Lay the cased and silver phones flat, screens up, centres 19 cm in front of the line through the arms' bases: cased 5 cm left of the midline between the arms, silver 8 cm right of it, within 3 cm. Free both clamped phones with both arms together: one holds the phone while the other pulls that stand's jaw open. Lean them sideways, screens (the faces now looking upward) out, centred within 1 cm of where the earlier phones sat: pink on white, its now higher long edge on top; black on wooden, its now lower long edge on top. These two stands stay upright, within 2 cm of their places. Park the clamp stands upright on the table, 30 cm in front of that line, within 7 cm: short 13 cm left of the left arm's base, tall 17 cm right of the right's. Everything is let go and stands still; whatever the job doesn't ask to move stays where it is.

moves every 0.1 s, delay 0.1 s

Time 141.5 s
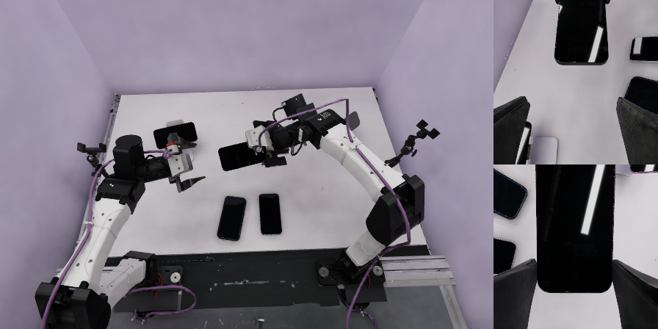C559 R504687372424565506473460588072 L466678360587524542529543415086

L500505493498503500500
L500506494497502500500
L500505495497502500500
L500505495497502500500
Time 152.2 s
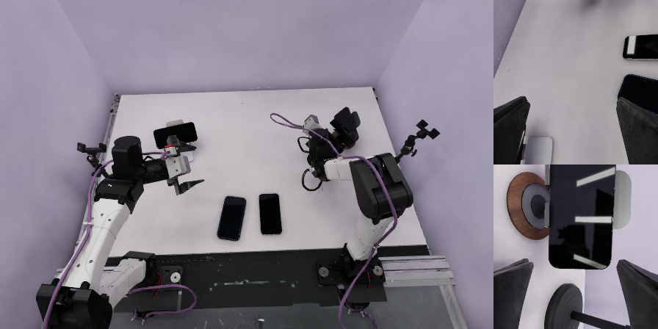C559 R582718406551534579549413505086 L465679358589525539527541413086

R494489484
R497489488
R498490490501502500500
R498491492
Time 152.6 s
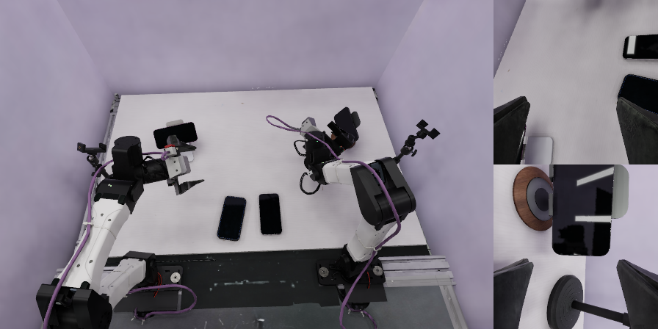C559 R579716402551534579549413506086 L465679358589525539527541413086

R496491492499501500500
R495491492
R496490493
R499489496
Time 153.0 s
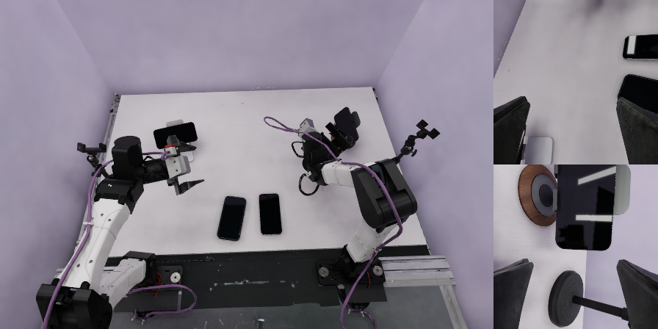C559 R577716401551535579549413508086 L465679358589525539527541413086

R501490497
R503489499
R502489499
R502488500503501500500
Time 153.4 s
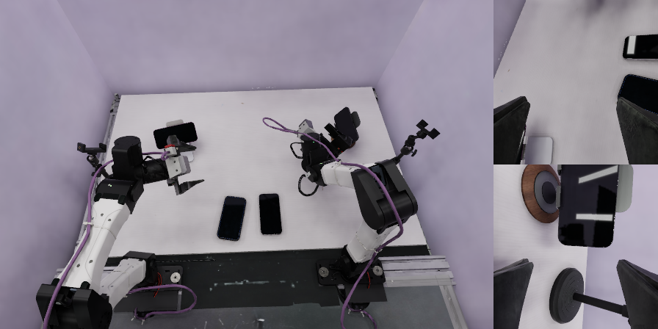C559 R577716400551536578549413509086 L465679358589525539527541413086

R502489500
R501492501
R501497501
hold
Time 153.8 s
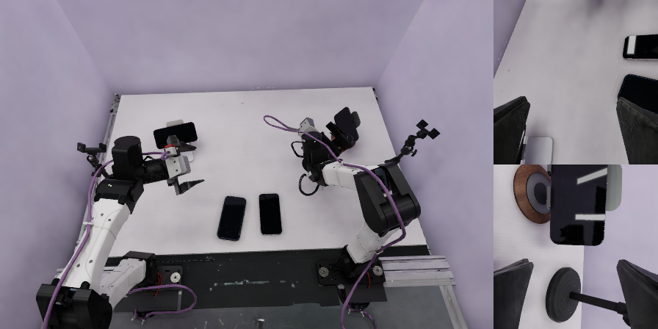C559 R577714399552534578549413506086 L465679358589525539527541413086

hold
hold
hold
hold
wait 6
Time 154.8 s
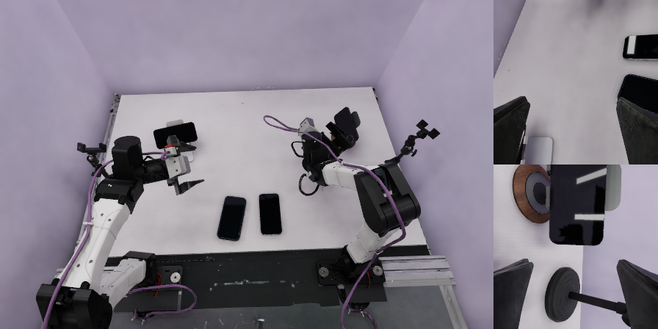C559 R577713399552534578549413506086 L465679358589525539527541413086

hold
hold
hold
hold
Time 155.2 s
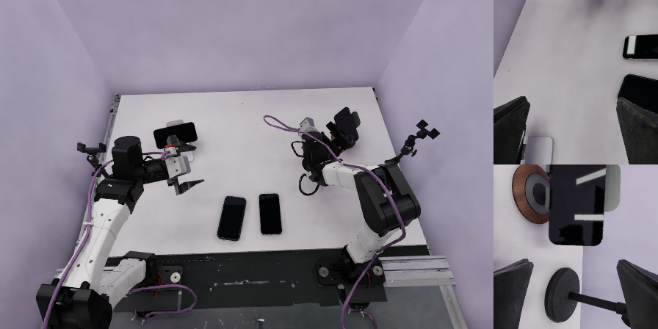C559 R577713399552534579549413506086 L465679358589525539527541413086

done
